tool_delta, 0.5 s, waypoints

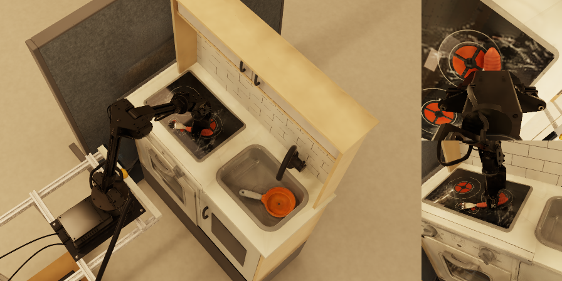R -36 1374 739, 0 100 -1, -28 -1 -96, 32. Camera 1390, 0 89 46, 100 0 0

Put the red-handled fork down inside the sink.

R512502469501500497468
